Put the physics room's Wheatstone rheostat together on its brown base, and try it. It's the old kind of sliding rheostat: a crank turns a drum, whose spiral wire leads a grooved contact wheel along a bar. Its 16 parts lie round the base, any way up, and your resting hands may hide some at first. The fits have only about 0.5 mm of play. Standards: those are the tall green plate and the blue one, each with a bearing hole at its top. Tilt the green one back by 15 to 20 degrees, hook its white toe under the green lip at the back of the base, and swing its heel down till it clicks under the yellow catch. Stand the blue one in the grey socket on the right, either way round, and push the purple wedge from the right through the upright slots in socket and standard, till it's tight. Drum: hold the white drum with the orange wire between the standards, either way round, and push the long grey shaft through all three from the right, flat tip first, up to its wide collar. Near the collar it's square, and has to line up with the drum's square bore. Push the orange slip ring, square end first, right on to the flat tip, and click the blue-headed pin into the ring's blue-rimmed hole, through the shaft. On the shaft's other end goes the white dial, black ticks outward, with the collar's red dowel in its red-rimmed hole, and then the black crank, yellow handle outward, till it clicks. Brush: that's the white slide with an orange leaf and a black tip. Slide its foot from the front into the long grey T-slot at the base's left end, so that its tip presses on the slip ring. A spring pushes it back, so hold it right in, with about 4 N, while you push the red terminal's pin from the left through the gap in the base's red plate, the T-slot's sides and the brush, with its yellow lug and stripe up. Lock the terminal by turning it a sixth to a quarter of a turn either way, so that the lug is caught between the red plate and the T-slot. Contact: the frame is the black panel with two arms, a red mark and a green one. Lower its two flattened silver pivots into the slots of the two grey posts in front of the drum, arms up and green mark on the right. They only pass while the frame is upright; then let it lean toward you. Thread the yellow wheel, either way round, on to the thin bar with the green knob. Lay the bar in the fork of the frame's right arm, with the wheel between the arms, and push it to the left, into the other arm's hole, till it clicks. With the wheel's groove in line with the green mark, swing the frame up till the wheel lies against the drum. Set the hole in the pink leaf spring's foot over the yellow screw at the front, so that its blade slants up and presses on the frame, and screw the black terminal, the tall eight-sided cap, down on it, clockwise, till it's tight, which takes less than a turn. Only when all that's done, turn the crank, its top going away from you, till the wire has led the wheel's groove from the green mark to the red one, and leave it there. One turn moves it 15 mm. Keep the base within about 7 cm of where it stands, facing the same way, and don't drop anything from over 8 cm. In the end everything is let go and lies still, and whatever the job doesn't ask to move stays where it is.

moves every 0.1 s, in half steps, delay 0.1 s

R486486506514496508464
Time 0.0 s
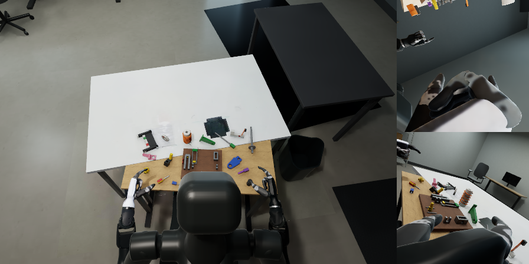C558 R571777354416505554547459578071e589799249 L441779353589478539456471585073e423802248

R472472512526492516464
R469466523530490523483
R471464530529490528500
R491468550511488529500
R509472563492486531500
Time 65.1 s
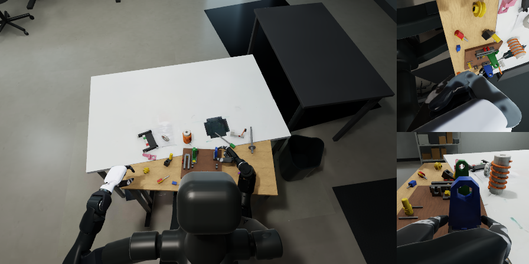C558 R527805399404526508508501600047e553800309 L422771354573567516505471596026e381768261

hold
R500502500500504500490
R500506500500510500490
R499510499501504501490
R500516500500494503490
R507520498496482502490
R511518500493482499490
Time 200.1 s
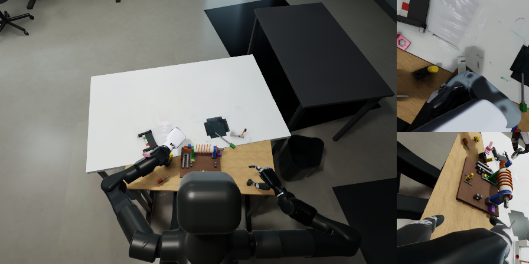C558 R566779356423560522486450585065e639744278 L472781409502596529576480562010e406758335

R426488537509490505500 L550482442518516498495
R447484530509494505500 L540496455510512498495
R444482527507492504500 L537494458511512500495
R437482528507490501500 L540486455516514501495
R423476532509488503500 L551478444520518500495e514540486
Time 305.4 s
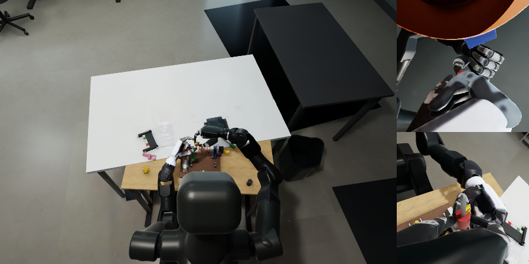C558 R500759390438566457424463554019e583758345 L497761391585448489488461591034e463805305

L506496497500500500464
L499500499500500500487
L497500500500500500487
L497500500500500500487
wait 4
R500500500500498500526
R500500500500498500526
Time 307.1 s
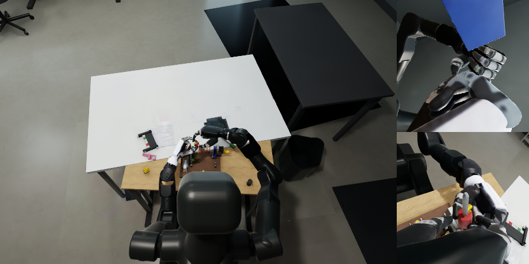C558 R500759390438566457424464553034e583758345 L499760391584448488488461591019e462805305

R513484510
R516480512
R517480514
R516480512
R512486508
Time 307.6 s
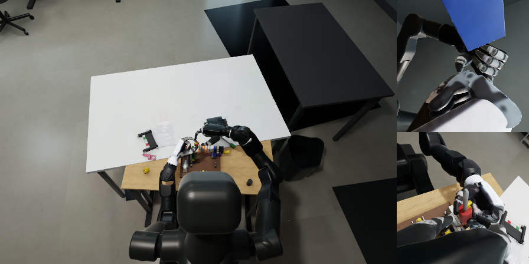C558 R502757392438565456424464553034e584756346 L499760391584448488488461591019e462805305

R504490504
R501494501
hold
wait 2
L480518503498498514490
L461536507494494530490
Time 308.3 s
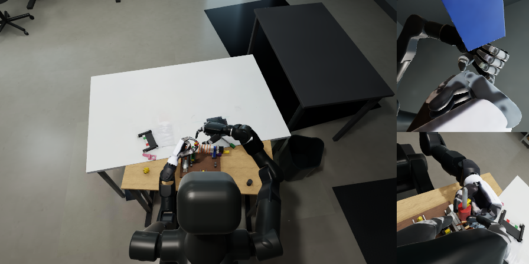C558 R503755393438566457424463553034e584755346 L499760391585449488489461591019e460805305

L451550511491492538490
L451556511491492541490
R504502501511500494500 L456556508491492541490
R507506501524502490500 L458554507491492541490
R500516494534502485500 L460550498490492540490
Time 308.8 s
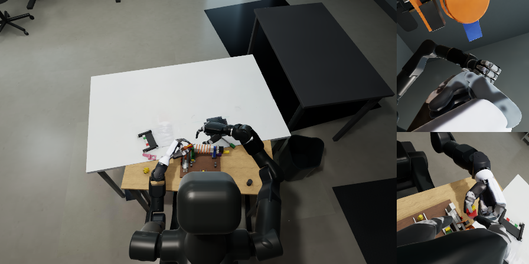C558 R504755394440570462423462551034e585755346 L489772393598478497495465593019e447805305

R490528485535500484500 L460546490490494540490
R484540479534500482495 L460542481490496540490
R482544478534500482495 L458542480491496541490
R482544478535500484500 L460540478491496541490
R481544476534500485500 L460540478490496540490e470496491
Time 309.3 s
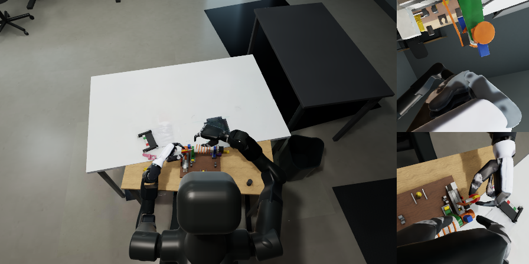C558 R502760391451586486418459540034e587757344 L482781390600508502501472596019e437804303

R481544476534500485500 L460540478490496540490e483498492
R480544475534498485500 L463536478490496537490
R478542474534498485500 L467536477490496537490
R478544474532500484500 L461538480491496538490e483496495
R477542472532498486500 L457544490488496538490e494496503
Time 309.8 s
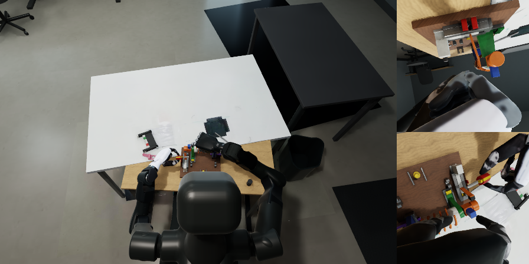C558 R498770388467592519411462527034e587763341 L472792385590544502506483598019e429802303

R477542469532498486500 L459546500487494534490
R480540472528498488500 L462546519482496527490
R478538474525498488500 L461546538478496523490
R483530481520500491500 L460536545482496519490e517484546
R481532476522500491500 L460532542491496519490e525492535
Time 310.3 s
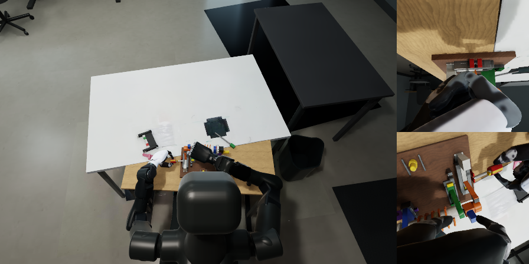C558 R495777385477588541407467518034e585769338 L464803387578562497506498600019e427800306

R480538478529500487500 L468536539493496516490
R477546469531498485500 L486542523498500514490
R475546468531498485500 L496536513503500511490
R475546468531498485500 L502522504503500506490e528514491
R475546471531498485500 L501514499e531512494
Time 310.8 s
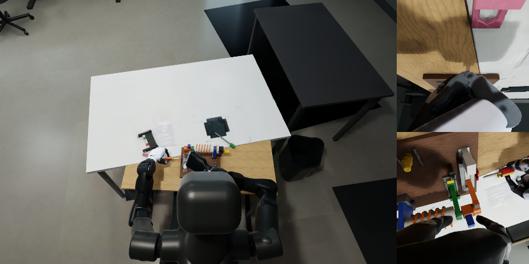C558 R491784382488574566403476510034e581776335 L458810394570571497504500600019e430799310

R475546471529500487500 L504508498
R477548472529500487500 L503506497
R475550471531500485500 L500506497
R477548472529500487500 L499506499
R482534478515498493500 L499504499e517506500
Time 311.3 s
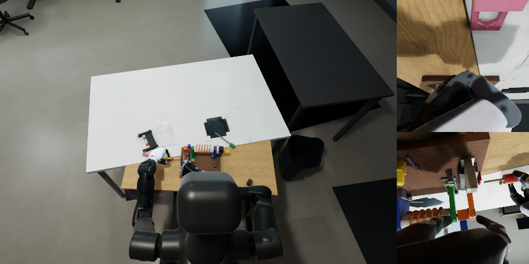C558 R487793377498551586401488505034e576783329 L459811394570571498504500600019e433800310

R485530481513498493500 Le518506501
R487522488520500491500
R486526486518500492500
R487524485510498496500
R490518490508500497500
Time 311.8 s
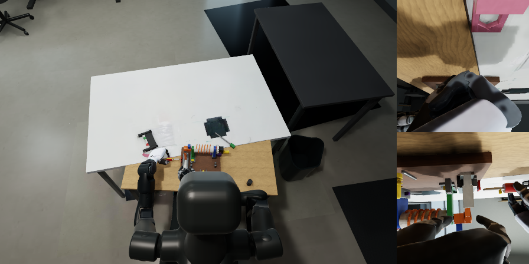C558 R485799375502537593400495504034e573787326 L459812394570571497503500600019e435800310

R493514496511500497500
R490518496510498496500
R490518496510498496500
R490514496510500498500
R491510495
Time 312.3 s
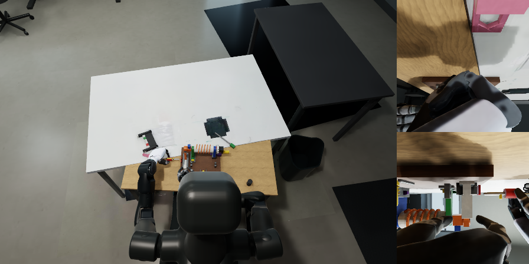C558 R484802376504528596400499504034e571789325 L459812394570571497504500600019e435801310

R493506493
R494502492
R496500493
R496500493
R496500496
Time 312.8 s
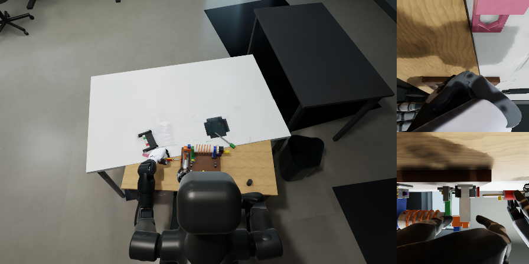C558 R483803375504527596400499505034e570789324 L459812394570571497504500600019e435801310

R497500497
hold
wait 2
R499504507501500499500
R499506513
R500506517
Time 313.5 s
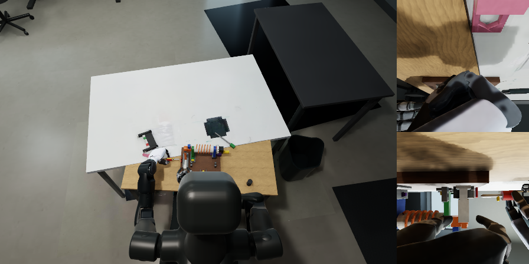C558 R483804375503527596400499504034e570790324 L459812394570571497504500600019e435801310

R500502514501500499500
R499502516
R498500517
R499500516
R500498511
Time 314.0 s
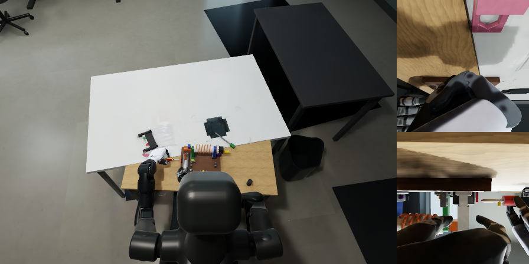C558 R482806378503526596400501503034e569789324 L459812394570571497504500600019e435801310

R500498506e500504494
R500498503e500504494
hold
hold
hold
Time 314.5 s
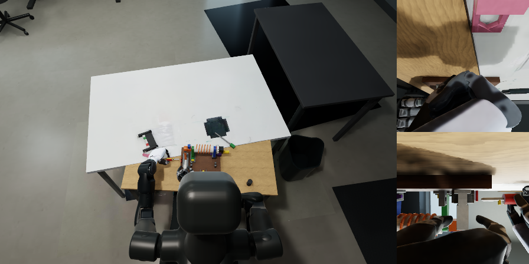C558 R482805379503526597400500503034e569789324 L459812394570571497504500600019e435801310

hold
R500500500500500500468
R501500501500500500468
R500500500500500500490
R500500500500500500490
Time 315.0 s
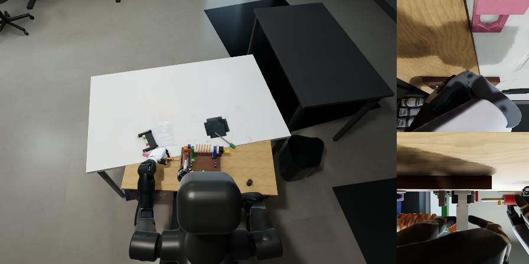C558 R482805379503526597400500503015e569789324 L459812394570571497504500600019e435801310

R500500500500500500490
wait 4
R502500510
R503500520
R501498525500496500490
R499502527500494500490
R499500518
R503500511500506497490
R507500507500512497490e488514483
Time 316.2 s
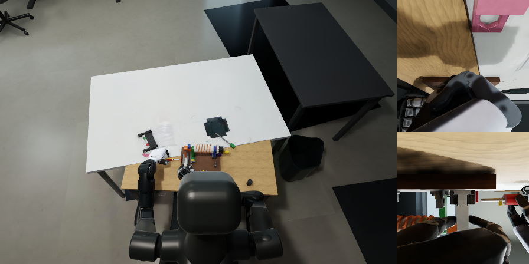C558 R482805382500526597400499500015e569788325 L459812394570571497504500600019e435801310

R500500506500504500490e495510487
R499500507499494501490
R502502507500500500490
R507500507500510500490
R503500506500504500490
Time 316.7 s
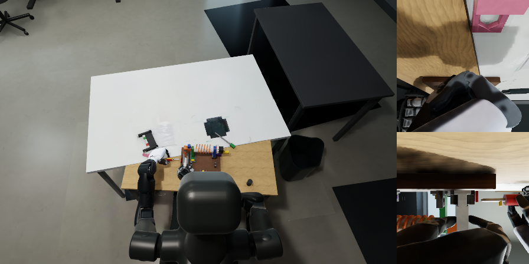C558 R482805382502526597400500502015e569790324 L459812394570571497504500600019e435801310

R500502506500496500490
R502500507
R503500508500502497490
R503500508
R502500507e497504497
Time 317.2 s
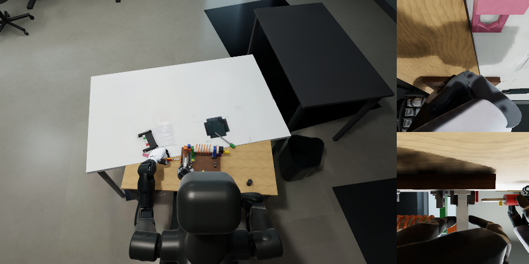C558 R482805382501526597400500502015e569790324 L459812394570571497504500600019e435801310

R502500507
R504502507
R503502506
R503502506
R503500506
R503500506
R503500506
R503500506
R503500506
R503500506
R506506506
R509512505
R510510507
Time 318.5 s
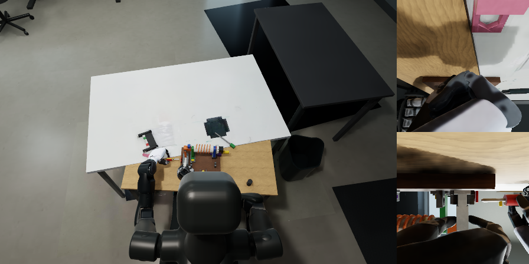C558 R482805382502526597400500502015e568790323 L459812394570571497504500600019e435801310

R512512508
R513516507
R511516505
R510514507
R510514507
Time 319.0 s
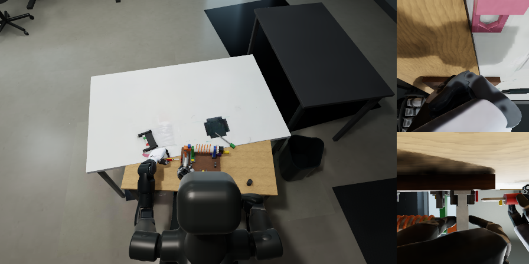C558 R482805382501525597400498501015e569791323 L459812394570571497504500600019e435801310

R510514507
R510514507
R510514507
R510514507
R510514507
R510514507
R510514507 L506502500501500501490
R510514507 L510506501504502501490
R510514507 L508506500
R510514507 L506504497
R510514507 L503504497
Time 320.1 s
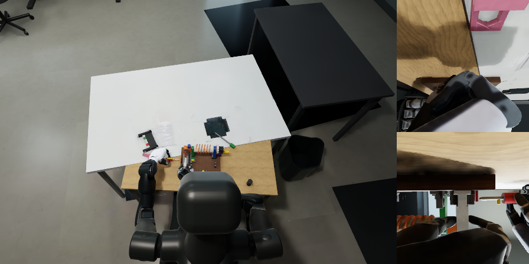C558 R482805382501525597400498501015e569791323 L459812394570572498504499600019e436801309

R510514507
R510514507
R510514507
R510514507
R510514507
R511514505 L501498501
R511514505 L503498503501498501490
R510514507 L507498501
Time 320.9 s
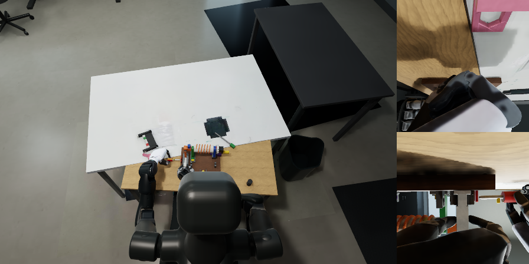C558 R482805382501525597400498501015e569791323 L460813394569572498504499600019e436801309

R510514507 L508498500
R510514507 L508498500
R510514507 L507500501
R510514507 L510500501
R510514507 L514498500e524504504
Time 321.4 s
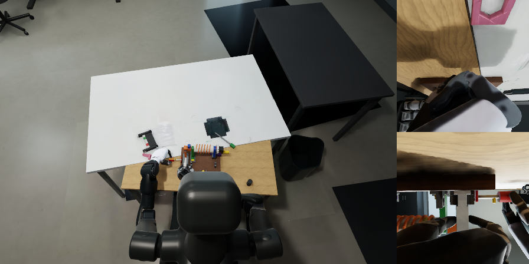C558 R482805382501525597400498501015e569791323 L462813394569572498504498600019e438802309

R510514507 L510498501e523504502
R510512507 L514496500
R510514507 L514498500
R509514505 L508498500
R509514505 L510498501
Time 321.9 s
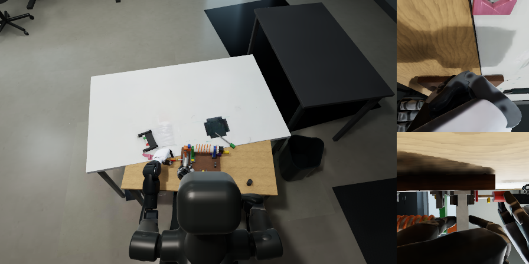C558 R482805382501525597400498501015e569791323 L464813394569572499504498600019e441802309

R509514505 L513498501
R510512507 L511498500
R510512507 L500500500
R509514505 L500500500
R509514505
